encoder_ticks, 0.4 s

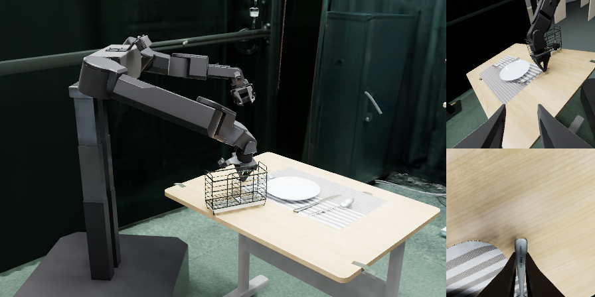R joints -73 10 110 -71 67 25 -48, 453 24 27, -8 25 -97, -47 85 25, 10. L joints 50 -64 -52 65 0 -65 61, 444 372 234, 25 -95 -21, -93 -17 -32, 36. Camera 560 -1767 802, -10 93 -34, 99 10 0
1222,2157,3301,1236,2812,2329,1503,10,2620,1317,1458,2785,2045,1307,2747,36

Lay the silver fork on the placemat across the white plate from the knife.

1228,2156,3302,1240,2814,2327,1506,0,2620,1317,1458,2785,2045,1307,2747,37
